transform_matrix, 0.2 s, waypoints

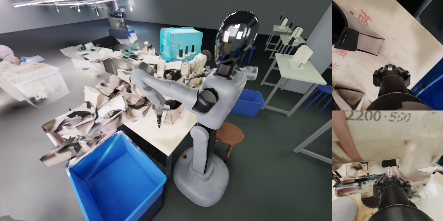R 467 -666 153, 85 -18 -50, -21 -98 -1, 19. L 362 156 17, 1 0 -100, -65 76 0, 19. Camera -168 753 928, 45 -59 -67, -79 -61 1
right matrix: 0.486 -0.215 0.847 0.467 -0.113 -0.977 -0.182 -0.666 0.867 -0.008 -0.499 0.153; gripper: 0.019
left matrix: -0.762 -0.647 0.009 0.362 -0.647 0.762 0.002 0.156 -0.009 -0.004 -1.000 0.017; gripper: 0.019

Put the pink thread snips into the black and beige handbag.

right matrix: 0.485 -0.215 0.847 0.467 -0.113 -0.977 -0.183 -0.666 0.867 -0.007 -0.498 0.153; gripper: 0.000
left matrix: -0.763 -0.647 0.007 0.361 -0.647 0.763 0.000 0.156 -0.005 -0.004 -1.000 0.019; gripper: 0.015
